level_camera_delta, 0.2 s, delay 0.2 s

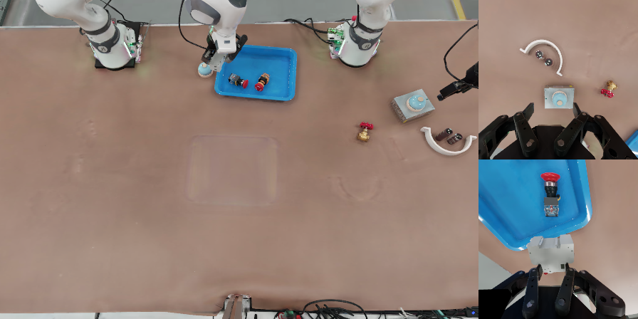R -139 932 779, -35 92 17, -46 -1 -89, 45. L 712 859 544, -3 100 8, -94 0 -35, 83. Camera 1039, -2 94 34, 100 2 0

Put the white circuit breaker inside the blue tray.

R600518543502504501460 L500500500500500500501
